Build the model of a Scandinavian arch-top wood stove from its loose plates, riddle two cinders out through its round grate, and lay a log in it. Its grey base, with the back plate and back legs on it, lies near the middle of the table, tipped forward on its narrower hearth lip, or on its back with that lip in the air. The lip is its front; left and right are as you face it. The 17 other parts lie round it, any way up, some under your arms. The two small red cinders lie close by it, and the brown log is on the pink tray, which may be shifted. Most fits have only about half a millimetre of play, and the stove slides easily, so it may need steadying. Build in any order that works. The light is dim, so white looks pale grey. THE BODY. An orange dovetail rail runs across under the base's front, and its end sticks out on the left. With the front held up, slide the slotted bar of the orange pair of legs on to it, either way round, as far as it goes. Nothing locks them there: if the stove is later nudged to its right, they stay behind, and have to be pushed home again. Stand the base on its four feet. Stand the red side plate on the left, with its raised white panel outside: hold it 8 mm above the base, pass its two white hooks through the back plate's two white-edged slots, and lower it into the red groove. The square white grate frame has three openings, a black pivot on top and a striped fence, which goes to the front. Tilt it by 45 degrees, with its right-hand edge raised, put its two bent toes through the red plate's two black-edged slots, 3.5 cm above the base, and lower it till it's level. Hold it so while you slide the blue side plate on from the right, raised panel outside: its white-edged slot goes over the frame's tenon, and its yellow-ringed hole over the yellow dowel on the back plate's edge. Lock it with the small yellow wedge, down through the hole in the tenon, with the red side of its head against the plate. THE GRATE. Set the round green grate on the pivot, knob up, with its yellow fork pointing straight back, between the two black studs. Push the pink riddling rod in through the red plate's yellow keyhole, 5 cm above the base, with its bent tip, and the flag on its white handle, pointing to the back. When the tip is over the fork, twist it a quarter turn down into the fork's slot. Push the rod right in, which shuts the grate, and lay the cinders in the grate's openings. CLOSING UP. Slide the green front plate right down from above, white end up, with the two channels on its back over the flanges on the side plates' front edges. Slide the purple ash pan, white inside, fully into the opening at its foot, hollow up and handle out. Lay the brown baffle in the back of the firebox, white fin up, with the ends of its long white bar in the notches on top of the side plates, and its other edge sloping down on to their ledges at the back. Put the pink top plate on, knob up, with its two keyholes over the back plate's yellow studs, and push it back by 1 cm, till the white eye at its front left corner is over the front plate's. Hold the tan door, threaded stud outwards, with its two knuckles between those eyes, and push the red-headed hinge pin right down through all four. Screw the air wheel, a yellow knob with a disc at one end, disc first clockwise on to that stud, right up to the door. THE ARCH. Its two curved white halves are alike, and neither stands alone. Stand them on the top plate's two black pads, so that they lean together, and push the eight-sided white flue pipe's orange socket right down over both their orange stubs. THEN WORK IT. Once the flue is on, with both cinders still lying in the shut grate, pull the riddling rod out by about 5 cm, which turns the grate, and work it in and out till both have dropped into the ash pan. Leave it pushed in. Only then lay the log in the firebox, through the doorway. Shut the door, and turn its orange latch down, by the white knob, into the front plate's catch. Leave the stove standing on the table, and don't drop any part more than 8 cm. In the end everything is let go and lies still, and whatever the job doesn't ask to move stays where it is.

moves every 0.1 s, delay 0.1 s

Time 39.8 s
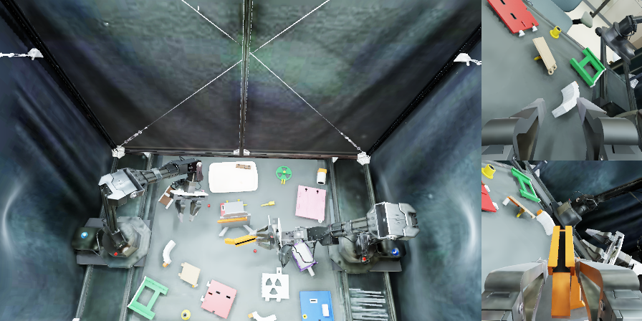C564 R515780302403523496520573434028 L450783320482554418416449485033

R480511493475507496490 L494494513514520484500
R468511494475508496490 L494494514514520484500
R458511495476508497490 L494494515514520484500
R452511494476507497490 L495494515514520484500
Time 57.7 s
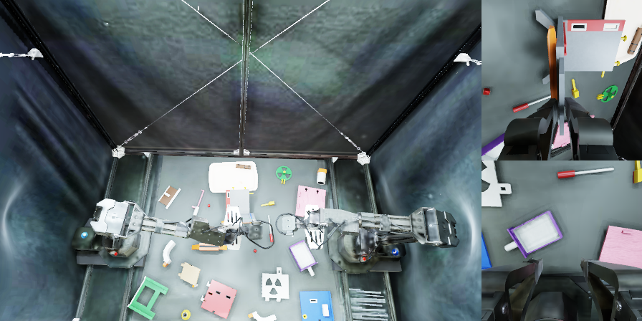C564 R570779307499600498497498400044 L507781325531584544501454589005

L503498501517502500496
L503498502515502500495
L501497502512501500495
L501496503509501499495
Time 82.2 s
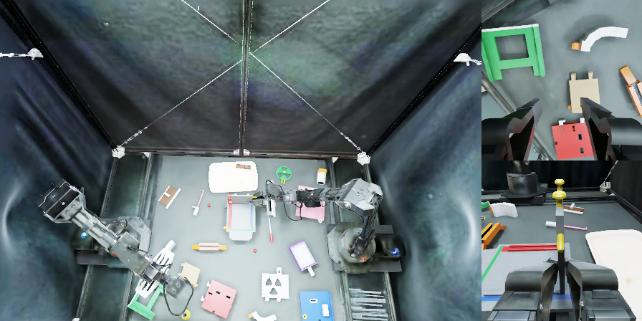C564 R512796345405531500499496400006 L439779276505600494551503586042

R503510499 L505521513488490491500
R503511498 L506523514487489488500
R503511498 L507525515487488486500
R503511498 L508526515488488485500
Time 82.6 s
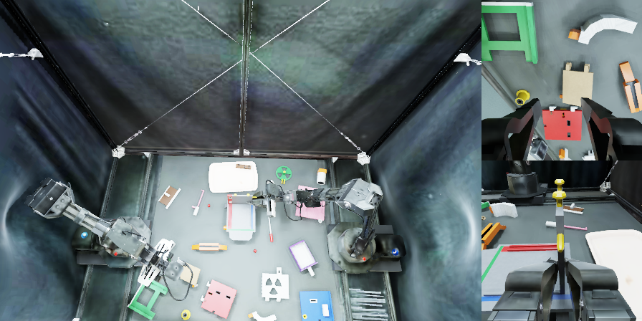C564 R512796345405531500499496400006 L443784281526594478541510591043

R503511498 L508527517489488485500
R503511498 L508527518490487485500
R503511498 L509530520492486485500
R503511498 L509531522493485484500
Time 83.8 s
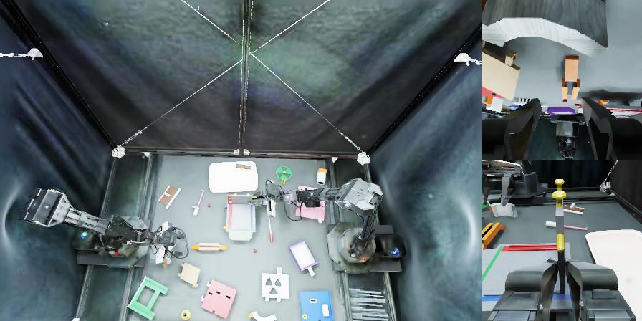C564 R512796345405531499499496400006 L456803303578562493505505600043

R503510499 L494518507504498504500
R503510499 L492515504503499505500
R503509499 L491514503502499505500
R503510498 L491514503501499505500
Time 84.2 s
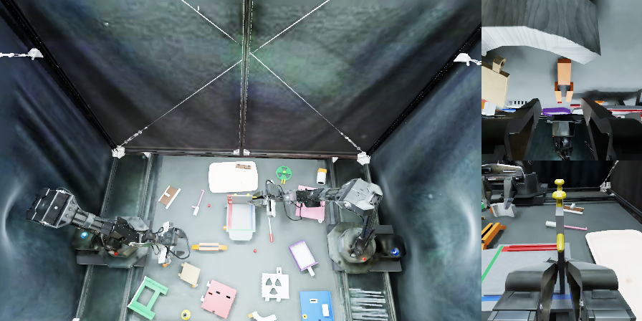C564 R512796345405531499499496400006 L457804305579562497503501600043

R503509499 L491514503501500505500
R503510498 L491514503501500505500
R503510498 L492514503502500505500
R503509499 L491514504502499506500
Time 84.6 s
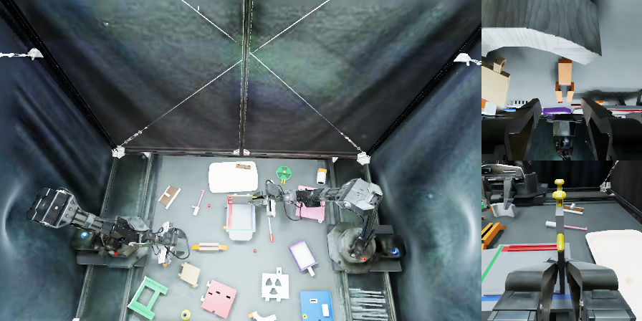C564 R512796345405531499499496400006 L457805304579562496504501600043

R503509498 L491513504501499505500
R503509499 L492513504501499505500
R503510499 L492513503501499505500
R503509498 L492513504501498505500
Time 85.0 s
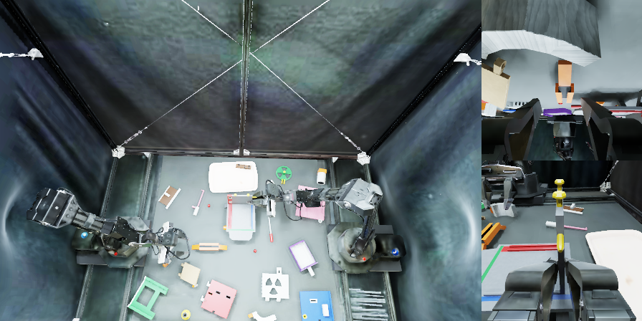C564 R512796345405531499499496400006 L457805304578562496504501600043

R503509498 L493512504501499505500
R503509499 L493512504502499505500
R503509499 L492512504502499505500
R503509499 L492512503501499505500
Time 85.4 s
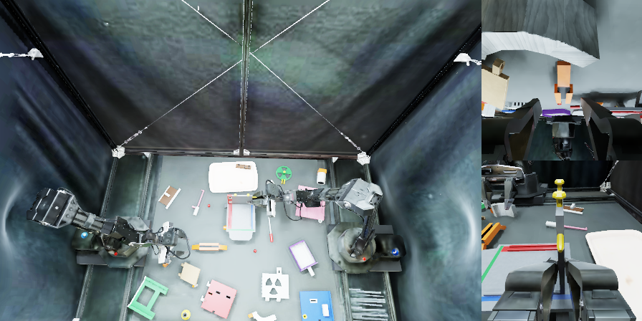C564 R512796345405531499499496400006 L456805305578562497503501600043

R503509498 L493512502501500504500
R503509498 L493512502501500504500
R503509499 L493511503501499504500
R503509499 L492513503501499505500
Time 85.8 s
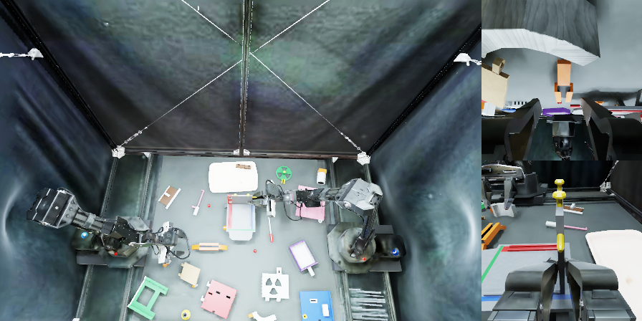C564 R512796345405531499499496400006 L457805305579562497503501600043

R503509499 L492513503501499505500
R503510498 L492513503502500505500
R503509498 L492513503501499505500
R503509499 L492513503501499505500
R503509499 L492513503501499505500
R503509498 L492512503501500505500
R503509499 L492512503501500505500
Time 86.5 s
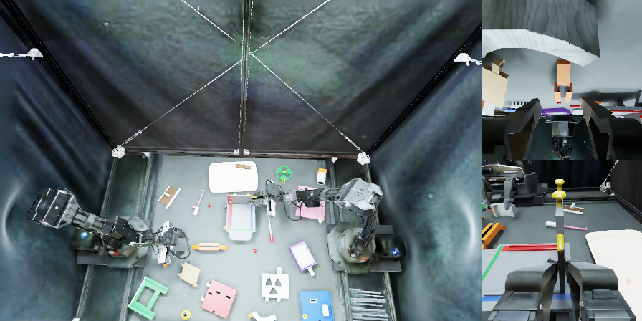C564 R512796345405531499499496400006 L457805304578562496504501600043

R503509499 L492513504502499505500
R503509498 L493512504501498505500
R503509499 L492513504501499505500
R503509499 L492512502501500505500
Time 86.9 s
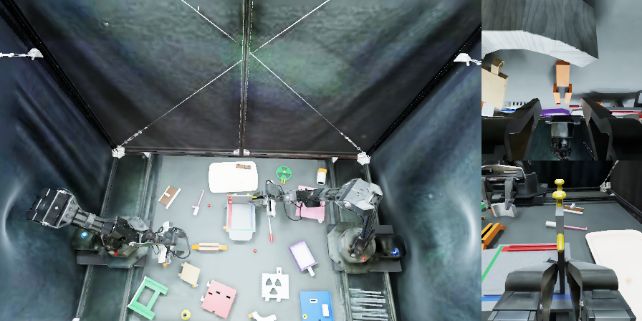C564 R512796345405531499499496400006 L456805305578562497503501600043

R503510498 L493512503501499505500
R503509499 L492512503501499505500
R503509499 L493512503501499504500
R503510498 L493511503502499504500
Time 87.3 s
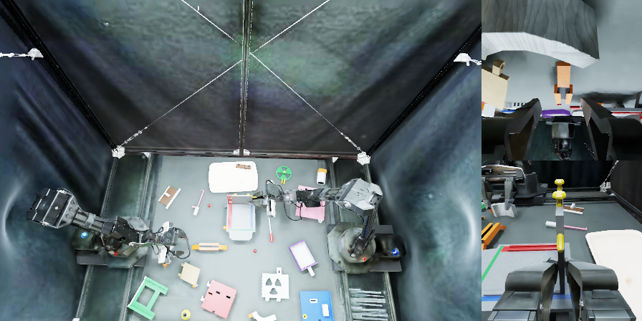C564 R512796345405531499499496400006 L456805305578562497503501600043

R503509499 L493512503501499505500
R503509499 L492513502501500505500
R503509499 L492513502501500505500
R503509498 L492512503501499505500
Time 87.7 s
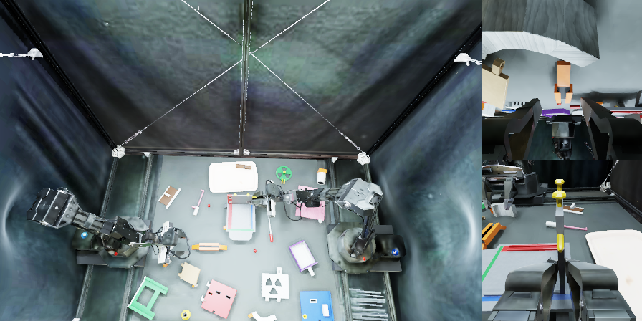C564 R512796345405531499499496400006 L456805305578562497504501600043

R503509499 L493512503501499505500
R503509499 L492512503501499505500
R503509499 L493511503502500504500
R503509499 L493512503502500504500
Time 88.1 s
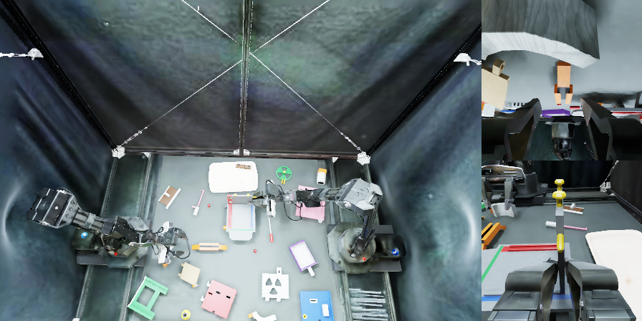C564 R512796345405531499499496400006 L456805305578562497503501600043

R503510498 L492512503502499505500
R503510498 L493512503501499505500
R503509499 L492513502501500505500
R503509499 L493512502501500505500
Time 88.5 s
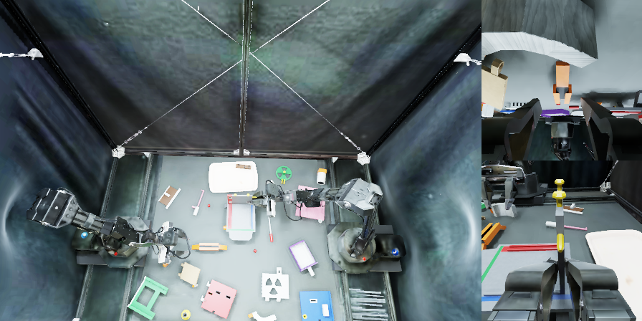C564 R512796345405531499499496400006 L456805305578562497503501600043

R503509499 L492513504501499505500
R503509498 L490516505501499506500
R503509499 L491516505501498506500
R503509498 L491515505501498506500
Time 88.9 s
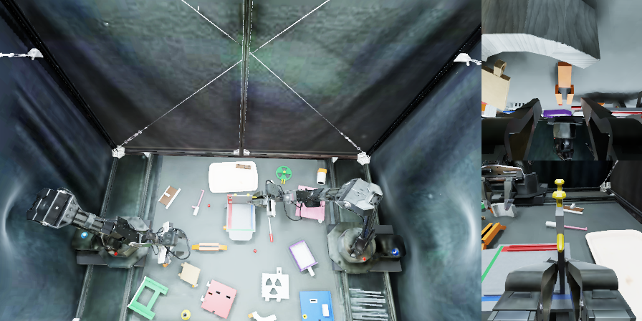C564 R512796345405531499499496400006 L456805304578563496504501600043

R503510498 L491514504501499505500
R503510498 L491513503502499505500
R503509499 L492511504502499504500
R503510498 L494508502501499503500
